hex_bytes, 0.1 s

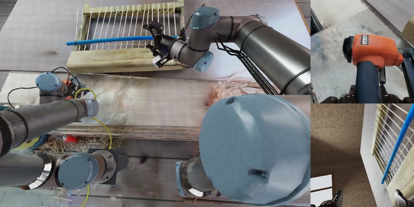R -54 487 504, -74 22 64, 7 96 -25, 88. L -527 732 317, -37 91 20, 60 6 80, 43. Camera 866, -2 94 34, 100 2 0

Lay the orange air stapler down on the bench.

8008008008008008000007E67FF831800800800F58
